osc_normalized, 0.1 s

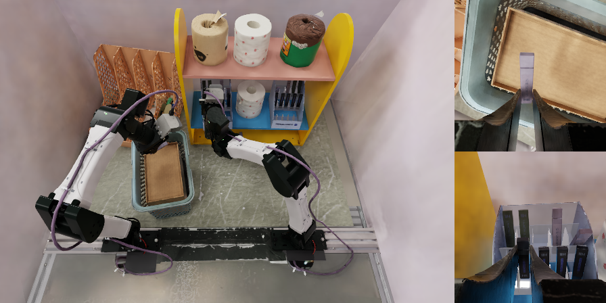R 485 25 254, 99 6 13, 6 -100 -4, 13. L 260 213 228, 29 -33 -90, -88 -47 -11, 13. Camera -178 -8 951, 51 -3 -86, -1 -100 3

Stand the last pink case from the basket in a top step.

[-0.004, -0.003, 0.030, 0.009, -0.007, 0.000, 1.00, -0.021, -0.053, 0.036, -0.102, -0.031, -0.029, 1.00]
